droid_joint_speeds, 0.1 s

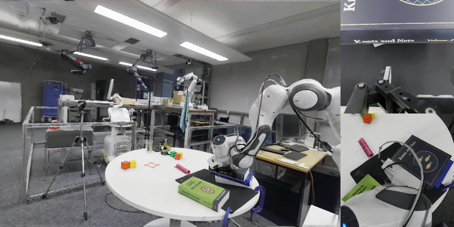R joints 39 30 -33 -126 -39 146 -58, 559 -43 96, 12 -60 -79, -98 -19 0, 87. Camera 68 939 549, 73 -67 -7, -67 -74 8

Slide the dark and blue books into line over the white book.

[-0.12, 0.09, 0.03, 0.04, -0.01, 0.09, -0.11, 0.00]
